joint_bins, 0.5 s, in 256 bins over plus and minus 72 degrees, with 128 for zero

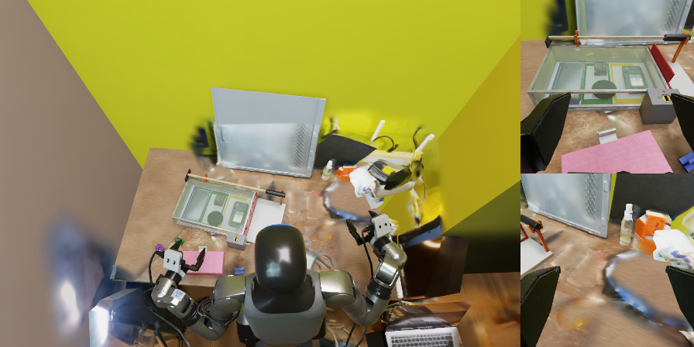R joints 4 -26 -55 -34 25 52 62, 232 -273 191, 88 37 -30, 37 -93 -4, 82. L joints 10 18 77 -40 -15 50 -84, 161 277 177, 89 -36 -27, -36 -93 6, 82. Camera -143 41 1156, 50 1 -87, -3 -100 -2

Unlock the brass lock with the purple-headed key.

128 128 128 128 128 128 128 255 129 134 119 135 135 112 134 130
